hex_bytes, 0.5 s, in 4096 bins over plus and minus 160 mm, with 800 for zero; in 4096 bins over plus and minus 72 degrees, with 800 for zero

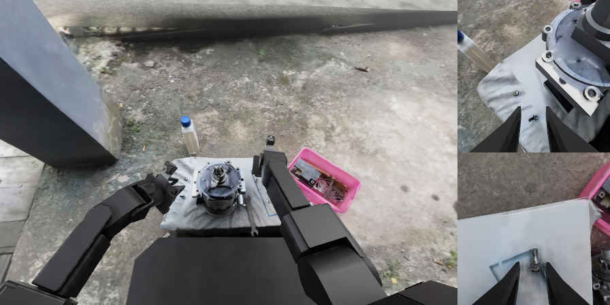R 136 689 313, 3 97 24, 99 1 -14, 29. L -149 587 221, 45 71 54, 74 4 -67, 28. Base. Camera 934, 0 87 50, 100 -1 0

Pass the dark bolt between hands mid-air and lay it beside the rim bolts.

80D80B8038007FE802BCAC579A258B61CA96B55B2D800800800
